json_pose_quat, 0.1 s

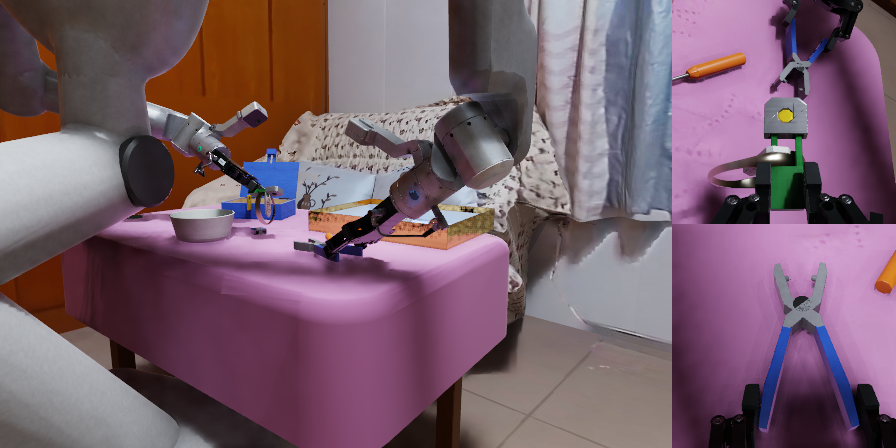R 122 -338 27, 37 73 -58, 89 -45 0, 56. L 248 -105 97, -37 -84 -40, -87 16 46, 18. Camera -518 -566 180, 92 35 -17, 36 -93 -1
{"right": {"position": [0.122, -0.338, 0.027], "rotation": [0.241, -0.756, -0.467, -0.390], "gripper": 0.056}, "left": {"position": [0.248, -0.105, 0.097], "rotation": [0.520, 0.623, -0.559, 0.171], "gripper": 0.018}}

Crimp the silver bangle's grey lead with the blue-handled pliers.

{"right": {"position": [0.136, -0.338, 0.052], "rotation": [0.238, -0.746, -0.482, -0.394], "gripper": 0.053}, "left": {"position": [0.258, -0.103, 0.103], "rotation": [0.543, 0.642, -0.518, 0.157], "gripper": 0.000}}
